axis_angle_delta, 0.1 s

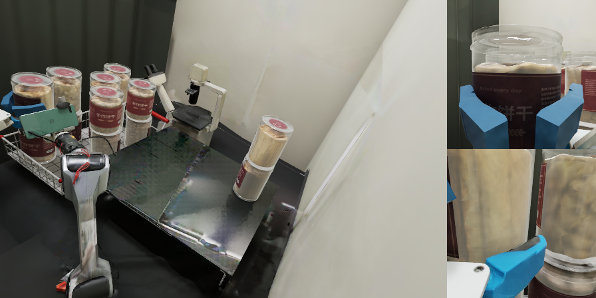R 282 299 237, 18 98 1, 98 -18 1, 119. L 265 291 308, 94 1 33, 0 -100 2, 119. Camera -252 -529 800, 84 21 -51, 39 -87 29

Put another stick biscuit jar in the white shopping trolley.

right position: 0.6 -0.5 -1.9; rotation: -0.74 0.52 -0.42 3.2; gripper: 12.0
left position: 0.3 0.4 -0.9; rotation: 0.57 0.62 0.54 1.8; gripper: 12.0
